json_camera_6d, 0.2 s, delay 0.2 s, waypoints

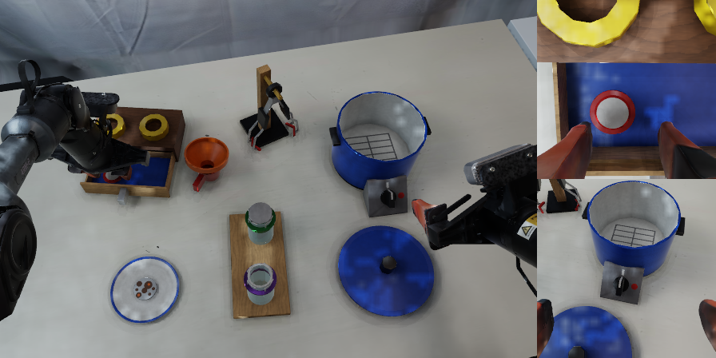R 246 21 626, -27 -28 92, 94 -29 18, 99. L -270 -15 827, 3 35 94, 100 6 -5, 43. Camera 743, 0 -52 -86
{"right": {"position": [0.246, 0.021, 0.626], "rotation": [-0.216, -0.915, -0.342, 0.939, -0.291, 0.183], "gripper": 0.099}, "left": {"position": [-0.270, -0.015, 0.827], "rotation": [0.076, -0.935, 0.346, 0.997, 0.063, -0.050], "gripper": 0.043}}

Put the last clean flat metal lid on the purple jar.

{"right": {"position": [0.246, 0.021, 0.626], "rotation": [-0.225, -0.914, -0.337, 0.938, -0.296, 0.179], "gripper": 0.100}, "left": {"position": [-0.278, -0.020, 0.831], "rotation": [0.078, -0.932, 0.353, 0.997, 0.067, -0.044], "gripper": 0.043}}
